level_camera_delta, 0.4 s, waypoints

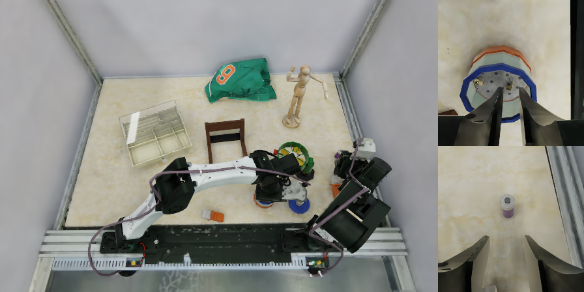R 434 897 439, 11 44 89, 99 2 -13, 39. L 138 908 307, 31 95 -8, -21 -2 -98, 17. Camera 952, -3 87 50, 100 3 0

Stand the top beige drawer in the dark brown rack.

R500501500500500500501 L502495500501500499499
